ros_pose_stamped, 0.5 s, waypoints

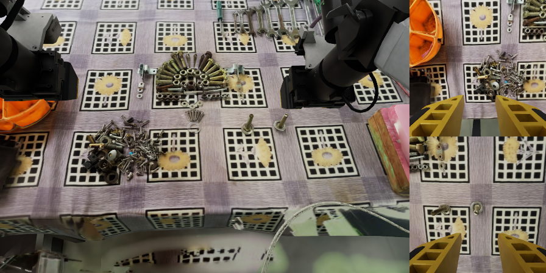R 357 -227 133, 30 0 -95, 1 -100 0, 39. L 337 215 194, 32 0 -95, 0 -100 0, 34. Camera 59 -16 546, 47 -4 -88, -3 -100 3
right_pose: {position: {x: 0.3567, y: -0.2268, z: 0.1329}, orientation: {x: 0.988, y: 0.006, z: 0.152, w: 0.001}}
right_gripper: {position: 0.0391}
left_pose: {position: {x: 0.3368, y: 0.2152, z: 0.1935}, orientation: {x: 0.987, y: 0.000, z: 0.162, w: 0.001}}
left_gripper: {position: 0.0344}

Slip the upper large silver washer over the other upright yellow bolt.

right_pose: {position: {x: 0.3636, y: -0.2228, z: 0.1210}, orientation: {x: 0.990, y: 0.011, z: 0.139, w: 0.001}}
right_gripper: {position: 0.0394}
left_pose: {position: {x: 0.3368, y: 0.2153, z: 0.1934}, orientation: {x: 0.987, y: 0.000, z: 0.161, w: 0.001}}
left_gripper: {position: 0.0346}
